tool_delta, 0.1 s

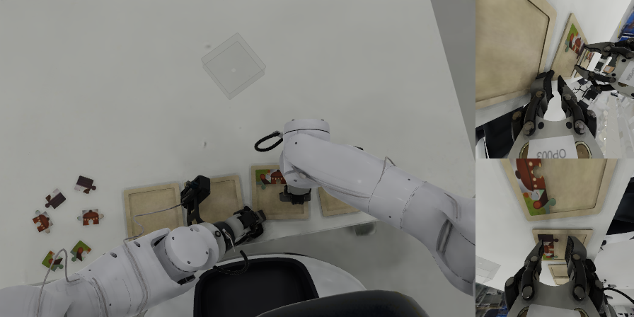R 110 1375 294, 0 100 1, 2 1 -100, 42. L 40 1375 228, 59 70 40, 58 -71 40, 6. Camera 1392, 0 97 24, 100 0 0

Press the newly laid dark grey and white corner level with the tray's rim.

R505494497500500500499 L500498500501500500502
